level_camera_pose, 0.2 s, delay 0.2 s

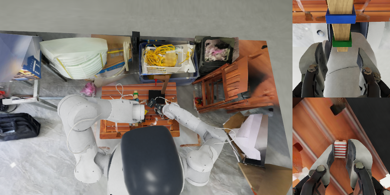R 86 1309 318, -41 87 28, 57 0 82, 18. L -63 1054 174, -2 100 -2, 100 2 3, 49. Camera 1325, 0 95 30, 100 0 0
R521827330459587528557500582018 L484764293498600498600502503049

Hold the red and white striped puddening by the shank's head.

R521825329459587527556500583001 L484761294498600498600503504024
